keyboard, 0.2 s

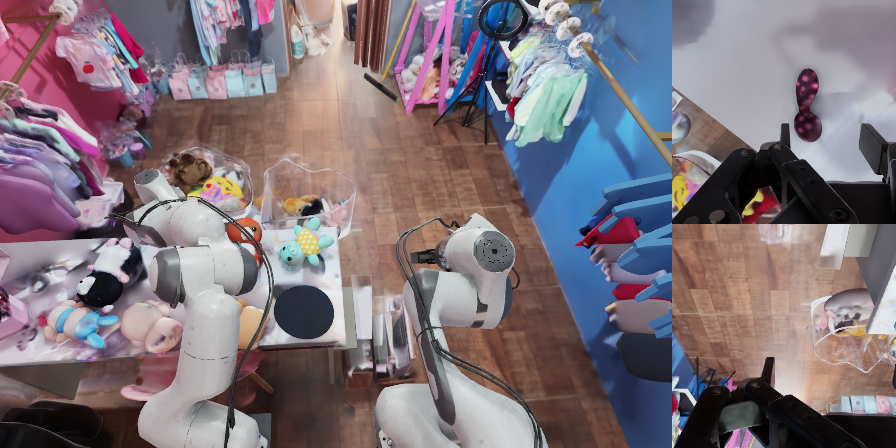R 249 859 498, -3 88 48, -100 0 -7, 88. L -550 1170 743, -4 100 0, -69 -3 -72, 57. Camera 1270, 0 82 57, 100 0 0

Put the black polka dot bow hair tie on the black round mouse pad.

L> a2 f4 w3 x1
